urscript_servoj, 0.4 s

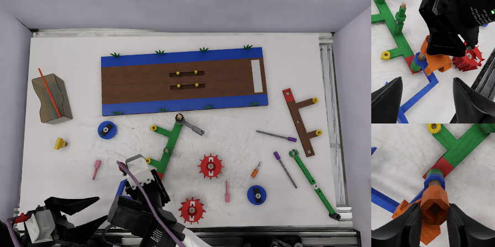R joints 66 114 103 -58 19 38, 216 87 138, 46 20 -87, 41 -91 1, 26. L joints 24 40 43 -50 75 24, 176 208 234, 54 -82 -20, -73 -57 37, 48. Camera 310 -6 841, 13 -1 -99, 0 -100 1
servoj([1.1485, 1.9841, 1.8033, -1.0088, 0.3386, 0.6627]) # right
rq_move(178) # right
servoj([0.4136, 0.6968, 0.7438, -0.8733, 1.3107, 0.4211]) # left
rq_move(113) # left

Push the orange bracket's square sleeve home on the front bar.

servoj([1.1468, 1.9673, 1.7383, -0.9345, 0.3391, 0.6623]) # right
rq_move(182) # right
rq_move(111) # left
